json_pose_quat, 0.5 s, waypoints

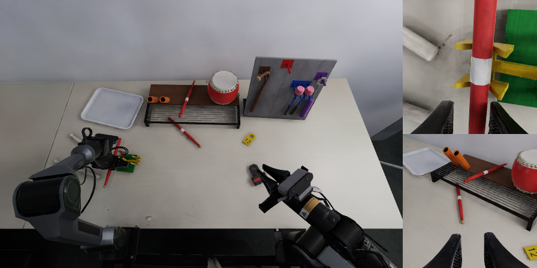R 178 -160 267, 73 59 -35, 63 -77 0, 17. L 261 391 44, 2 21 -98, -8 -97 -21, 25. Camera 0 0 850, 45 3 -89, 2 -100 -2
{"right": {"position": [0.178, -0.160, 0.267], "rotation": [0.190, -0.774, -0.277, -0.536], "gripper": 0.017}, "left": {"position": [0.261, 0.391, 0.044], "rotation": [0.108, -0.993, 0.041, -0.004], "gripper": 0.025}}

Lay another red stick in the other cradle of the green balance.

{"right": {"rotation": [0.189, -0.774, -0.276, -0.537], "gripper": 0.016}, "left": {"position": [0.261, 0.386, 0.067], "rotation": [0.106, -0.993, 0.046, -0.005]}}
